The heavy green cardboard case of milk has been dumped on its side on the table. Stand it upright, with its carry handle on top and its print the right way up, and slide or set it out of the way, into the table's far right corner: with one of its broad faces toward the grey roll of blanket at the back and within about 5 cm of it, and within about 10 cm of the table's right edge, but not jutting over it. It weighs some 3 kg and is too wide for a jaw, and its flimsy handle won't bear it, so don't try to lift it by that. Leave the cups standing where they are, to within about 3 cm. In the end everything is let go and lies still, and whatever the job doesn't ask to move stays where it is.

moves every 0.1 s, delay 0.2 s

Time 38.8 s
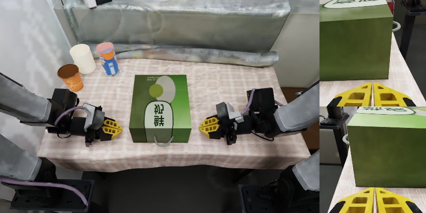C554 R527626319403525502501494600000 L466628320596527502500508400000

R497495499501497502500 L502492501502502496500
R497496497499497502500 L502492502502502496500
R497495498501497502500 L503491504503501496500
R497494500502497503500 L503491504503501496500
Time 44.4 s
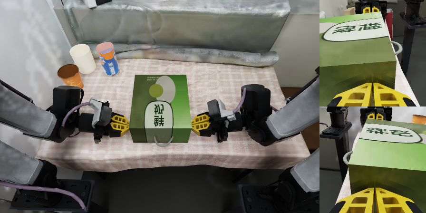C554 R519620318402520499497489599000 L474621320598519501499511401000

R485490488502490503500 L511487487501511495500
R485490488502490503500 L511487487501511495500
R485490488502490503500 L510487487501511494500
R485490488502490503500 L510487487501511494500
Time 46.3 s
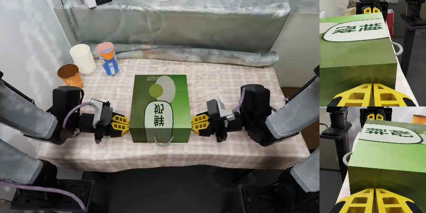C554 R518620318402520499497489599000 L475621320598519501499510400000

R477448503515487510500 L516460493508515491500
R477443504514488510500 L516455495507514491500
R477438506513488510500 L517450497507513491500
R477434508513488511500 L517446499507513490500
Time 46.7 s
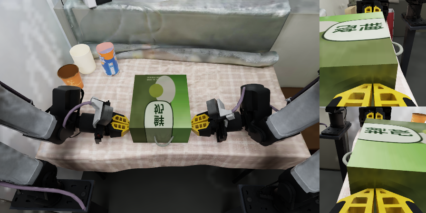C554 R518620319402521500499492600000 L475621320598521502501506400000

R477434508514488511500 L517446500508513489500
R477434508515488511500 L517446500509514489500
R477437507517487512500 L517449499510515489500
R477439506519486513500 L517452498512515489500
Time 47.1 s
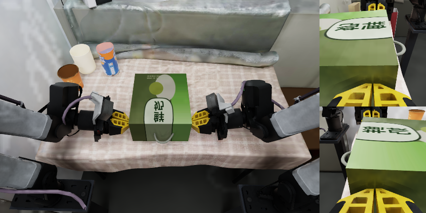C554 R518617320403523502501500600000 L475618321597523505505500400000

R477441505520486513500 L517454497513516488500
R477442505520486512500 L517454496514516488500
R477442505520486512500 L517454496514516488500
R477442505521486513500 L517454496514516488500
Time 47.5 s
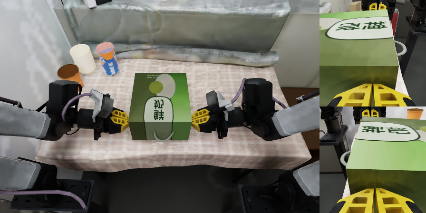C554 R518616320403523502502501600000 L475617321597523505506499400000

R477442505521486513500 L517455496514516488500
R477442504521486512500 L517455496514516488500
R478443503521485512500 L517455495514517488500
R478443503521485512500 L517456495515517489500
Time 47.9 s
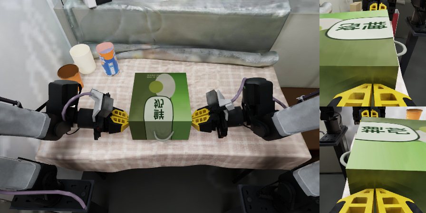C554 R518616321403523502503501600000 L475617321597523506506498400000

R477443503521485512500 L517456495515517489500
R477443503521485513500 L517455495515517488500
R477443503521485513500 L517455495515516488500
R478443503521485512500 L517455495515516488500
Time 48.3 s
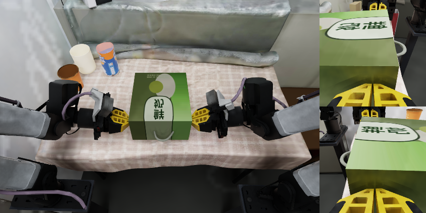C554 R518616321403524502503501600000 L475617321597523505506497400000

R478444503521485512500 L517456495515517488500
R477444503521485512500 L517456495515517488500
R477444502521485513500 L517456494515517488500
R477444502521485513500 L517456494515517488500
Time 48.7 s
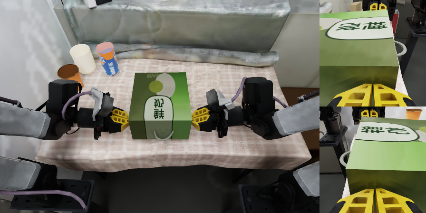C554 R518615321403523502503501600000 L475617322597523506506497400000

R478440504519486512500 L517452497514515489500
R478437506518487511500 L517449499512514490500
R478430510516488511500 L517443504511513490500
R478432509517488512500 L517444503512514489500
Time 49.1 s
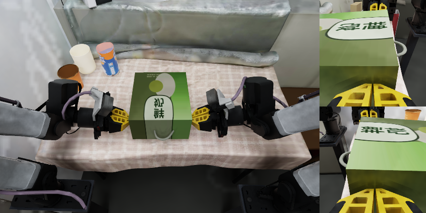C554 R518615321403524503504503600000 L475616322597524506507496400000

R478429512517489512500 L517441505512513489500
R478432509518488512500 L517444503513513489500
R478427513516489511500 L517440508512512490500
R478430510517488511500 L517443506513513490500
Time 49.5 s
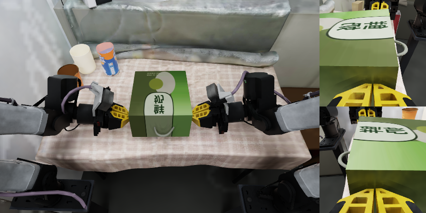C554 R518612324403525504506508599000 L475613324597525507510491401000

R478433508519488512500 L517446503515513489500
R478431509517488511500 L517444506514512490500
R477433506517487511500 L516445503513513490500
R477428511515488511500 L517441509512512491500
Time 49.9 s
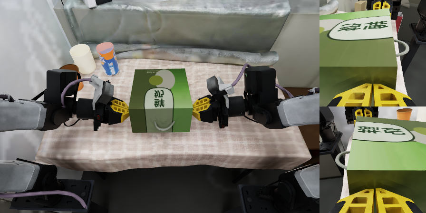C554 R518610326403525505508511599000 L475611326596525508511489401000

R477431508517488511500 L517444506513512490500
R477428511515489510500 L517442511513511490500
R477433506516488510500 L517446506513512490500
R477431510514488510500 L517444511513512491500
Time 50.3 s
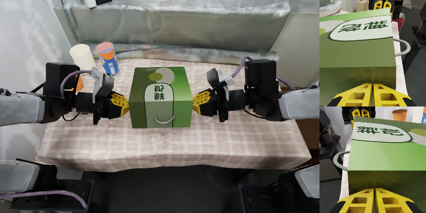C554 R518606330404526507511515598000 L475608330596526509513485402000

R477431514512488510500 L518444515513513492500
R477430519511487509500 L518444521513513492500
R476432521510487509500 L519446524515512493500
R474437519509486510500 L519452524514512493500
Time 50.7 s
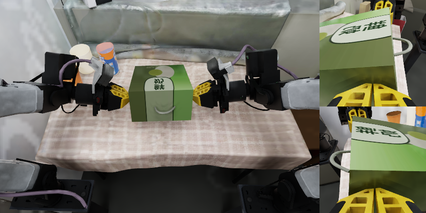C554 R519599338404528509515522596000 L475601337596526509514483403000

R473442516508485510500 L519457523513512494500
R472447513505484509500 L519462522512512494500
R471450512504484509500 L521466522512512495500
R470454512505483509500 L522469522512512496500
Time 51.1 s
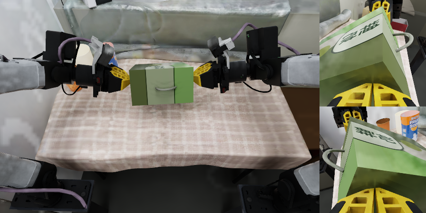C554 R519594348405528510517526595000 L475596346596525509513484402000

R470456511505483509500 L524473521511512496500
R469459510506482509500 L526476520512513496500
R468462509506482509500 L528479519512514497500
R468464508506482509500 L529482518512515497500
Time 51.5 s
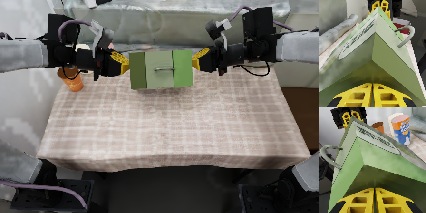C554 R518590359405530508518532593000 L475592357596526510514486402000

R467466507506482509500 L531484516513515497500
R467468504506482509500 L533486513514515496500
R467469502507482510500 L534488511513515496500
R467471500507483510500 L535490508511514497500
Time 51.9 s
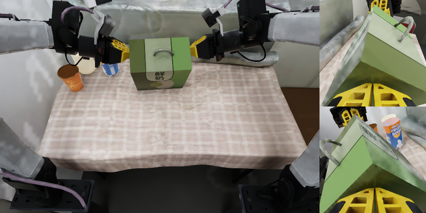C554 R518588369406533506517534592000 L474590368596527510513491401000

R467473499506483510500 L536492506510514498500
R467474496505484510500 L536493504509514498500
R467476496505485510500 L537495503509514498500
R468477493504485510500 L537496499508514497500
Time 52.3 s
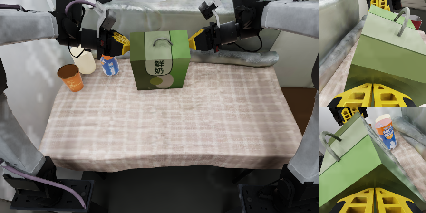C554 R517589377406535505517533593000 L473591376595530511513495401000

R468477490503485510500 L538496496507514496500
R474478489503488509500 L532497494505512497500
R481479490503490509500 L525498493504510498500
R489480491503492508500 L518499494503508498500
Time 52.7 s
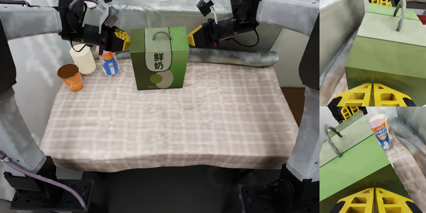C554 R517590382407536505518531593000 L473592382594532514514501401000

R496482495503495507500 L510501496502505499500
R503483496503495506500 L504500495501505498500
R510485498503496505500 L498497493500506497500
R522481497507504501500 L497502493509506499540
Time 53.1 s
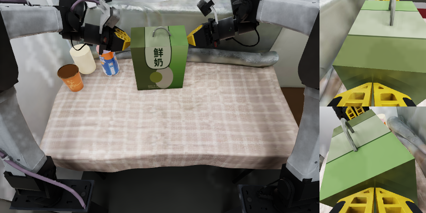C554 R518589380407536502515535592000 L472595382592536514514501401000

R533479497511512497500 L497506497520505501540
R538478490507517493540 L496512495524505503540
R536472486504519490540 L495514490524504505520
R531472488500520489540 L495508491528503505509
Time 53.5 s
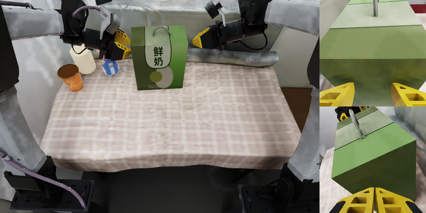C554 R527588378409539514527529592028 L472602380592537514510513401053

R529478491496520488540 L495504492529503506500
R529483491494521487540 L497510492527503507500
R531486490493522487526 L499516493527503507500
R532485488494523488511 L500521493526503507500
